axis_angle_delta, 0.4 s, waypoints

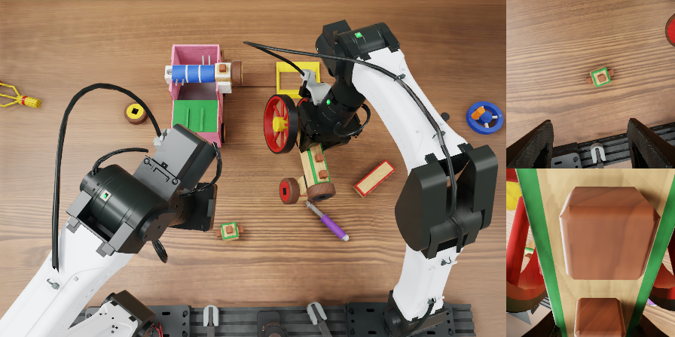R 312 -84 158, -28 32 -90, 13 -92 -37, 31. L 186 118 247, 25 -15 -96, -16 -98 11, 50. Camera 20 23 905, 32 0 -95, -2 -100 -1

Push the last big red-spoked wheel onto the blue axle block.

right position: 3.1 -2.3 -3.8; rotation: -0.92 -0.09 -0.38 22.7; gripper: 0.0
left position: 0.0 0.0 0.0; gripper: 5.0
